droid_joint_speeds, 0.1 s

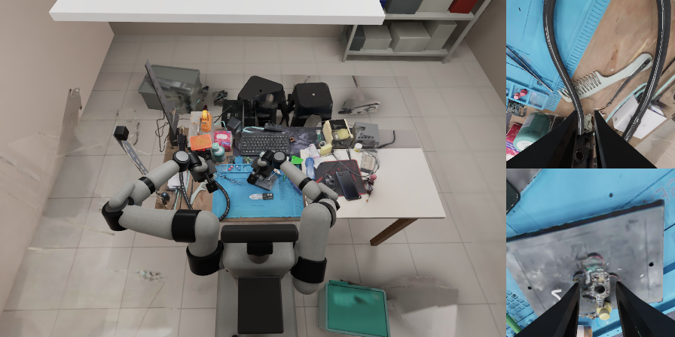R joints -30 20 -42 -85 -55 -16 -85, 482 -41 25, 0 -1 -100, 58 81 0, 33. L joints -57 71 -64 -114 -31 -24 -67, 392 223 161, 8 4 -100, -47 88 0, 15. Camera -186 15 1228, 51 -1 -86, -1 -100 0

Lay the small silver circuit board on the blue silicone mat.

[0.02, 0.01, -0.02, 0.02, -0.03, 0.00, 0.04, 0.63, 0.00, 0.00, 0.00, 0.00, 0.00, 0.00, 0.00, 0.81]
